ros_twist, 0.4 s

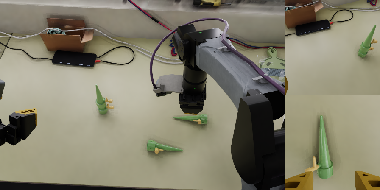R 377 -101 84, 3 -8 -100, 100 -5 4, 38. L 259 317 215, 82 -31 -47, -34 -94 1, 93. Camera 1 7 699, 53 4 -84, 8 -100 0

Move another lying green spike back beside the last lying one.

right_twist: {linear: {x: 0.001, y: -0.006, z: -0.003}, angular: {x: -0.02, y: 0.00, z: 0.00}}
right_gripper: {position: 0.038}
left_twist: {linear: {x: 0.000, y: 0.000, z: 0.000}, angular: {x: 0.00, y: 0.00, z: 0.00}}
left_gripper: {position: 0.093}
